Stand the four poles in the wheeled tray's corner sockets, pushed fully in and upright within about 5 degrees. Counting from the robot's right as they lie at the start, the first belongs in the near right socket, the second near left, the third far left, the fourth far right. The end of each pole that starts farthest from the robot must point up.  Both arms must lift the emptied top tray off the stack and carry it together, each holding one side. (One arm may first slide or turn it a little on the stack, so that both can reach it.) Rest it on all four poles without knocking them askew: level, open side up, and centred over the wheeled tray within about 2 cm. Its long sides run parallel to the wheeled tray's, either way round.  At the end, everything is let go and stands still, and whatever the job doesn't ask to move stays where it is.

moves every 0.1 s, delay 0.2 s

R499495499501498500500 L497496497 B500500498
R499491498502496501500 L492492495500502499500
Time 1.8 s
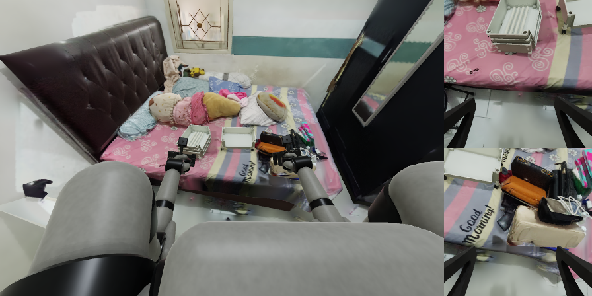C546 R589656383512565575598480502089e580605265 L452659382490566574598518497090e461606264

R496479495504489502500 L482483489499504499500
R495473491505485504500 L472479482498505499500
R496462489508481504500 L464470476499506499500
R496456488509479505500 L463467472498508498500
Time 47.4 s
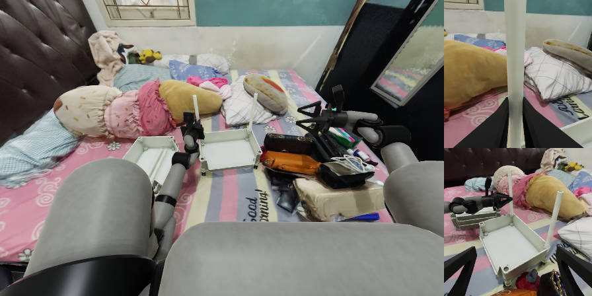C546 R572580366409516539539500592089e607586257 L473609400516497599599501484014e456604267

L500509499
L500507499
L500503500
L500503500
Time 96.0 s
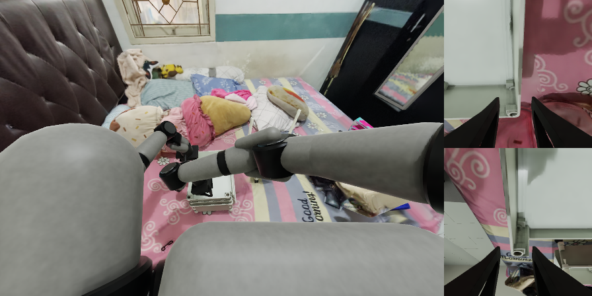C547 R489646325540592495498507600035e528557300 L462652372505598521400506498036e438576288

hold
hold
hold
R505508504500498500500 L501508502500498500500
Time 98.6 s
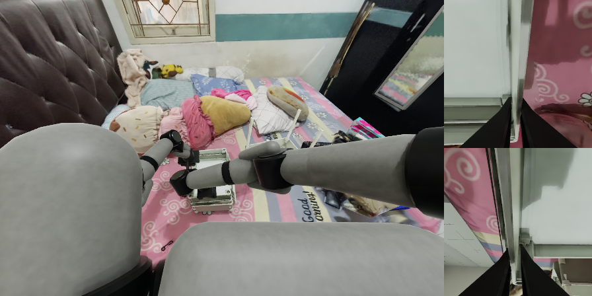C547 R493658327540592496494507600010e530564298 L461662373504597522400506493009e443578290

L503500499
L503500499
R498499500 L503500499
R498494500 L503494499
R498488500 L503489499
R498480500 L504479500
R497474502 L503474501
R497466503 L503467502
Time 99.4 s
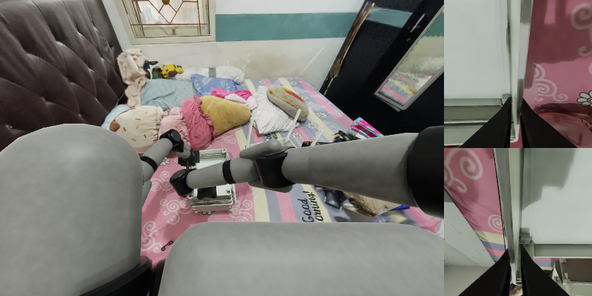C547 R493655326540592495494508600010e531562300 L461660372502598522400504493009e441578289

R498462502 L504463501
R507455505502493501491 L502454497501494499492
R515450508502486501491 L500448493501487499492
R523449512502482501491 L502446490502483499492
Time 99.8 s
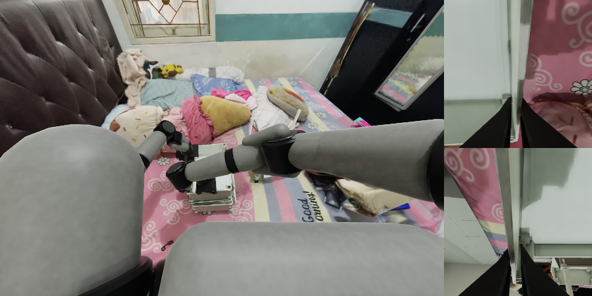C547 R494642326539592497490507599010e537552303 L460646371501598521401503489009e435576286

R524450515502480502491 L500449487502481500492
R523450516501479503491 L501447486502480501492e470475481
R521449517501479503491e540441494 L501447487502480501492e472468485
R521448518502480503491e539442488 L502445488502480502492
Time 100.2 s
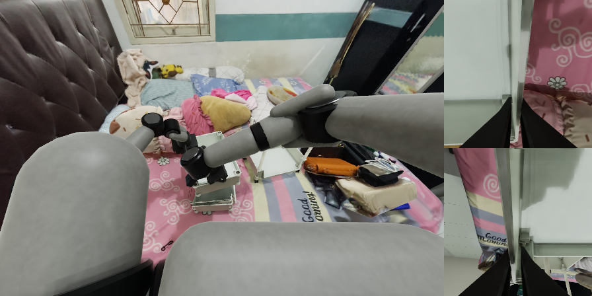C547 R505623330537592508465506593010e552534306 L461627365494597522407503463009e425572278

R520448519502480503491 L503444489503481502492
R520451523502479503491 L506447490502480502492e487466499
R522454525501479503491 L509451492502480501492e491464504
R523459527501479503491 L513454494502480502492
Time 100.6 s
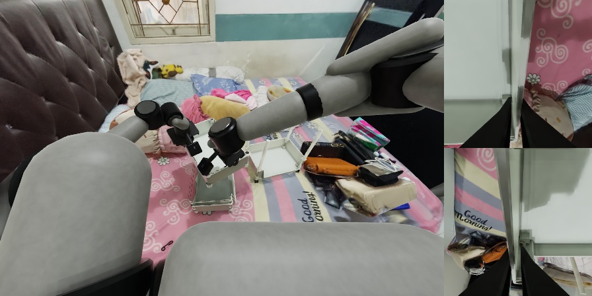C547 R515605338531593518440504580010e569515301 L463607359485597519421500439009e418561275

R524462529501479503491 L516457497503480502492
R524469531501479503491 L520463499503480502492
R523471535502479503491 L520464503504480503492e517438522
R524476538502480503491 L525469507504479502492e527445526
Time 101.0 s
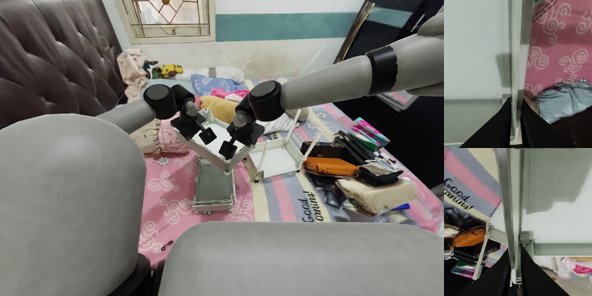C547 R527593349523594525419504559010e583506291 L470595354479597513441498419009e420545280

R525481539501480503491 L529474510505480502492
R525488541501480503491 L533481512504480501492
R525496539500480502491 L535489510503480501492
R524499539500480501491 L536492511503479501492
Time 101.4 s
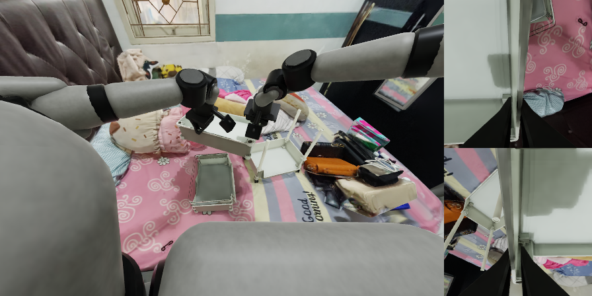C547 R538586365513594531406502533010e588506289 L483587354474596507466498406009e431528290

R522500540499480501491 L537494512502479501492
R518500539499480502491 L537495513502479501492
R514501537499480502491 L536495513502480501492
R511502530499483501491 L530497511502483501492
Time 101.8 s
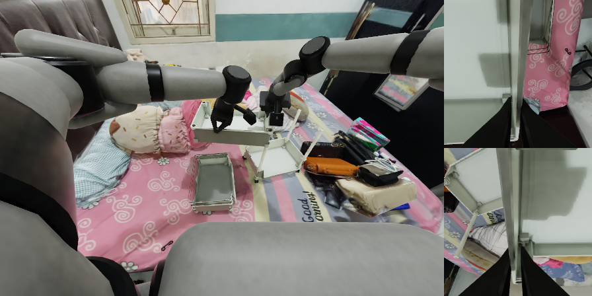C547 R550586382503594533400502505010e586513295 L499587356473596499494497400009e451521301

R506503523498486501491 L524497510502486501492
R502503514498490501491 L514498508502490501492
R498502507499493501491e490511509 L507497507502493501492
R497500503499497501491e498506504 L501497505501496501492e512492499
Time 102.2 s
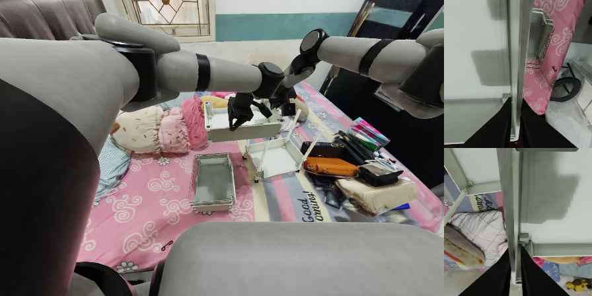C547 R555587393497594533401502486010e579520303 L511588358473596494513498401009e467518305

R495499500 L497496505e506492498
R495499498 L495495507
R496497499 L495496507
R496497499 L495496507
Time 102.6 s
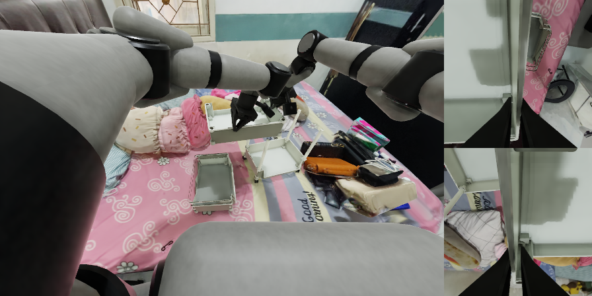C547 R555588394496595532401502483010e577523304 L512588357473596492516497401009e471517305

R497497499 L495495507
R497497499 L495496507
R496497499 L495496506
R496497499 L495496506 B501496501
R496497499 L495496506 B502491502
R496497499 L495496506 B502487502
R496497499 L495496506 B502483503
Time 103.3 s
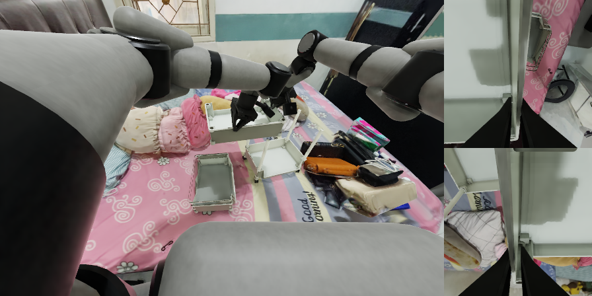C547 R556588394496595532401502484010e578523305 L512588358473596492516497401009e472517305

R496497499 L495496506 B502482503
R496497499 L495496506 B501481503
R496497499 L495496506 B501481503
R496497499 L495496506 B501480503
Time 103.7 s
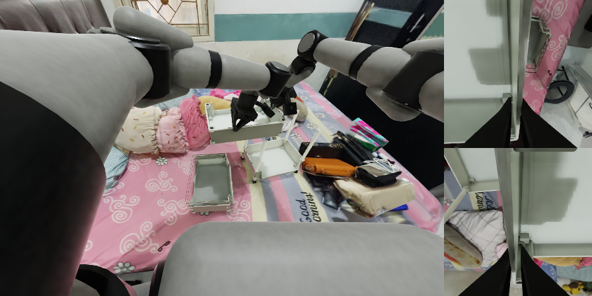C546 R560588395497595532401502484010e581523305 L516588359473596492516497401009e475517307

R496497499 L496496506 B501480503
R496497499 L495496506 B501480503
R496497499 L495496506 B501481503
R496497499 L496496506 B500481503
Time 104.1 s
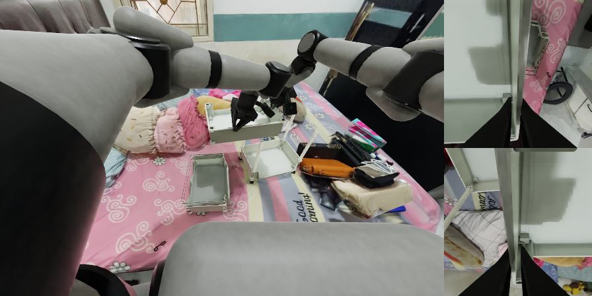C547 R561586396497595532401502484010e582521306 L517586360473596493515497401009e476515308

R496497499 L495496506 B500481503
R496497499 L495496506 B500481503
R496497499 L495496506 B501481503
R496497499 L495496506 B501481503
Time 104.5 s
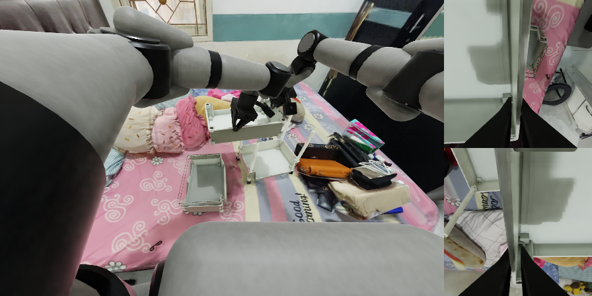C546 R560584399496595532401502483010e581519309 L516584362473596492516497401009e476513310

R496497499 L495496506 B501481504
R496497499 L495496506 B501480504
R496497499 L495496506 B500480504
R496497499 L495496506 B500480503
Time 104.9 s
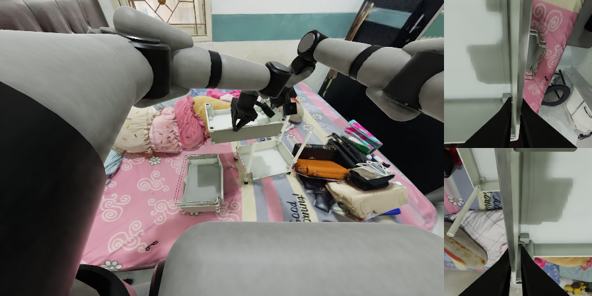C546 R560583393497595532401502484010e581518303 L516583356473596492516497401009e476512304

R496497499 L496496506 B500480503
R496497499 L495496506 B501481503
R496497499 L495496506 B501481503
R496497499 L495496506 B501481503
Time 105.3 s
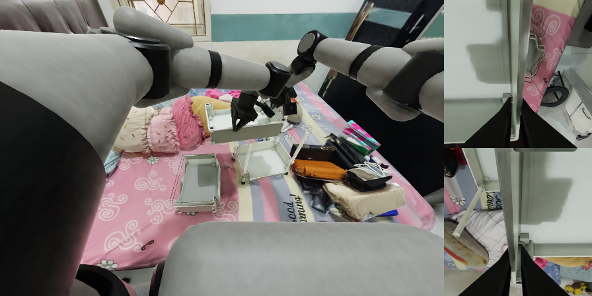C546 R557587394497595532401502484010e577522305 L513588358473596493515497401009e472517306

R496497499 L495496506 B501481503
R496497499 L496496506 B500481503
R496497499 L495496506 B500481503
R496497499 L495496506 B500481503
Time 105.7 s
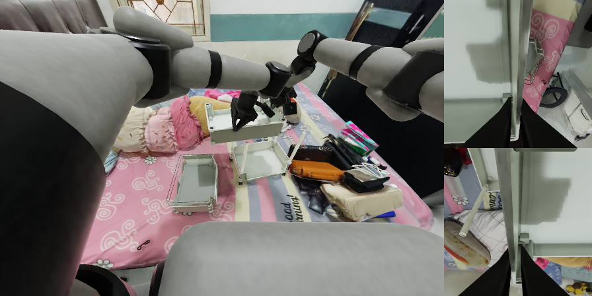C547 R551589395496595532401502483010e573524305 L508590358473596492516497401009e467519306

R496497499 L495496506 B501481503
R496497499 L495496506 B501480503
R496497499 L495496506 B501480503
R496497499 L495496506 B501480503
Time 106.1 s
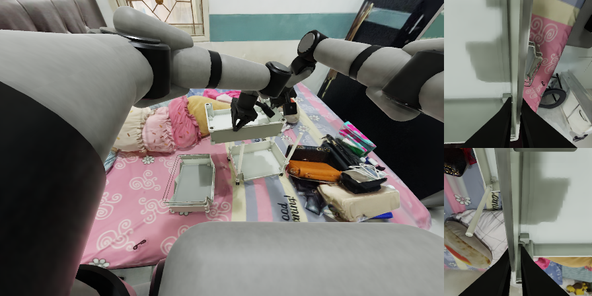C547 R558589394496595532401502483010e580524304 L515589357473596492516497401009e474518305

R496497499 L495496506 B500481503
R496497499 L495496506 B500481503
R496497499 L495496506 B500481503
R496497499 L495496506 B501481504
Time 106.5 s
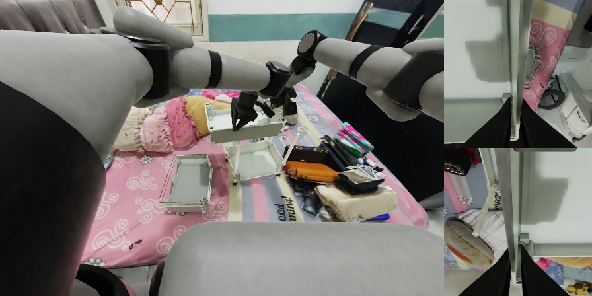C546 R557589392497595533401502486010e576524302 L513589356473596493514497401009e471518305

R496497499 L495496506 B501481504
R496497499 L495496506 B501481503
R496497499 L495496506 B501481503
R496497499 L495496506 B500480503
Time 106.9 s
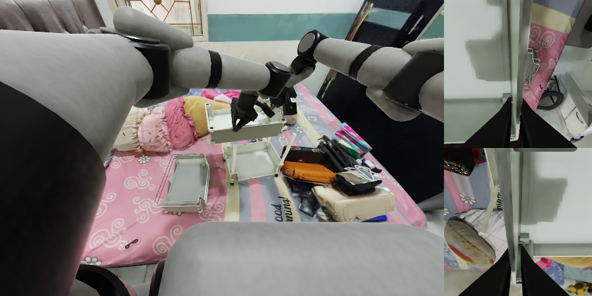C546 R558586394496595532401502483010e579521304 L514587357473596492516497401009e474516305

R496497499 L495496506 B500480503
R496497499 L495496506 B500480503
R496497499 L496496506 B501481503
R496497499 L495496506 B501481503
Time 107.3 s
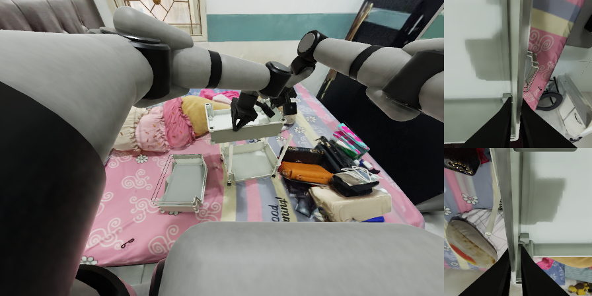C547 R557584392497595532401502485010e577519302 L513585356473596493515497401009e472514304

R496497499 L495496506 B501481503
R496497499 L495496506 B501481504
R496497499 L495496506 B500480504
R496497499 L495496506 B500481503
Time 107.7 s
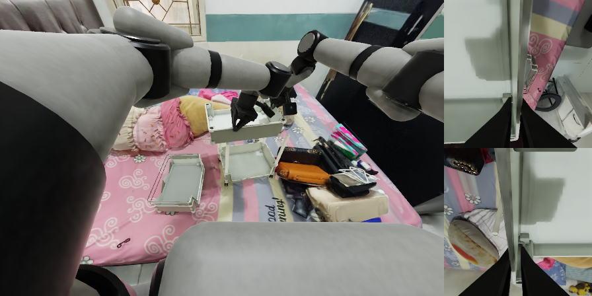C547 R555589394496595532402502482010e578524305 L512589357473596492518497402009e472518304

R496497499 L495496506 B500481503
R496497499 L495496506 B501481503
R496497499 L495496506 B501481503
R496497499 L495496506 B501480503
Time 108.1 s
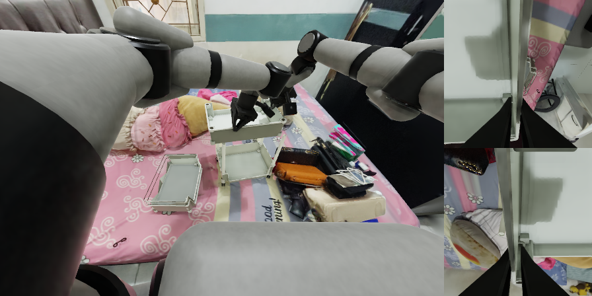C546 R556587397496595532402502483010e578522308 L513588360473596492517497402009e472517308

R496497499 L495496506 B501480503
R496497499 L495496506 B500480503
R496497499 L495496506 B500481503
R496497499 L495496506 B500481503
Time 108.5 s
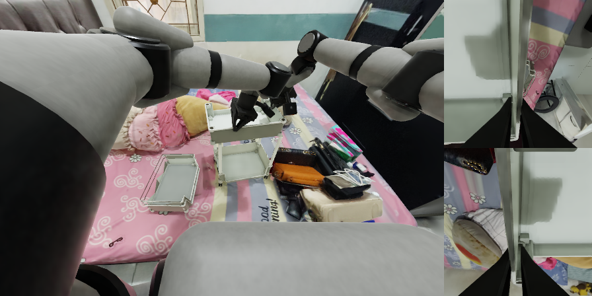C546 R555590390496595532402502483010e577525301 L512590353473596492517497402009e471519300

R496497499 L495496506 B501481503
R496497499 L495496506 B501481504
R496497499 L495496506 B501481503
R496497499 L495496506 B501481503
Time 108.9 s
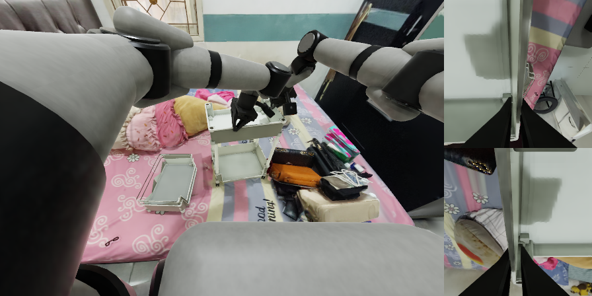C546 R550590395496595532402502482010e573525306 L507590358473596492518497402009e467519305

R496497499 L495496506 B500486502
R496497499 L495496506 B499491502
R496497499 L495496506 B499495501
R496497499 L495496506
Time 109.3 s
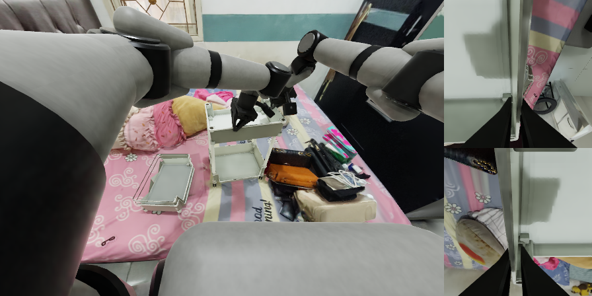C546 R554587393496595532401502484010e575522303 L510587356473596492516497401009e469516304

R496497499 L496496506
R496497499 L495496506
R496497499 L495496506
R494499503501498501491 L495498508503498501492
R491501507501496502491 L494500510503496501492
R490504507501496502491 L495503510503496501492
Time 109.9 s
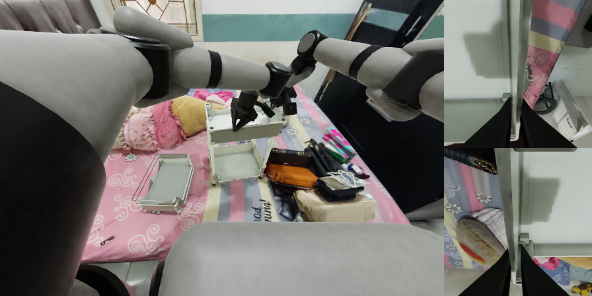C546 R553586394496594534402502483010e574522304 L509587357473596493517498401009e470516304

R492509502499497502491 L496506507502497501492e507497499
R495508500 L496505506e508495498
R494506499 L494503507503499502492
R495504499 L495501508503499501492
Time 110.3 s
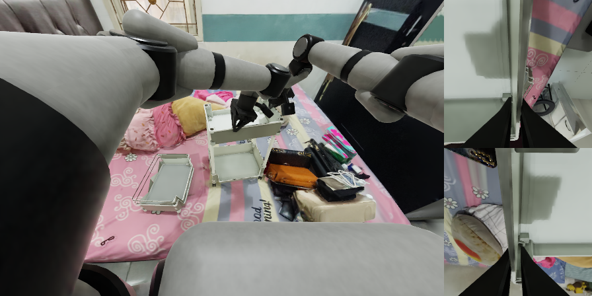C546 R552590395494594534402501480010e572524305 L509590357473596492520497402009e471517304

R496502499 L495501508
R496504499 L495502507
R495505499 L495504507e506494498
R495504499 L495502507e506493498
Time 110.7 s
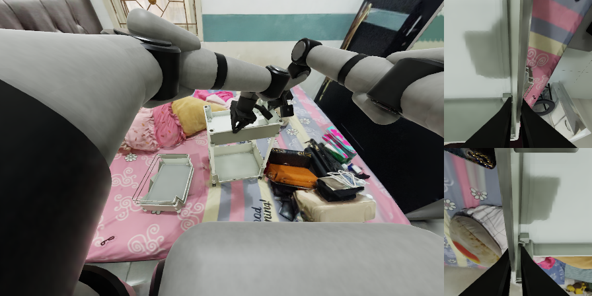C546 R552591396494594534402501480010e572525305 L509591358472596493520499402009e473516304

R495502497 L495498507
R495501497 L495499505
R495501497 L495499505
R495501497 L495499505
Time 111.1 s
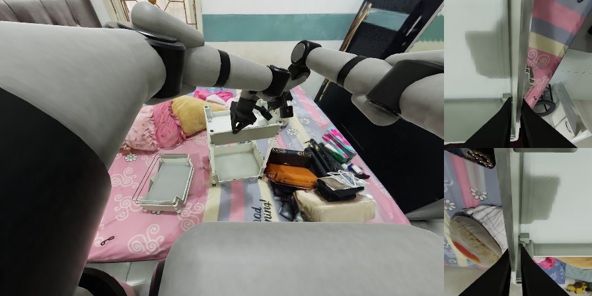C546 R552591396494594535402501480010e572526305 L509592358472596494520499402009e474515304

R495501497 L495499505
R495501497 L495499505
R495501497 L495499505
R495501497499499501527 L495499505501499500528
R495501497499499501527 L495499505501499501528
R496501498500499500522 L496499504501500500523
L498499502500500500505
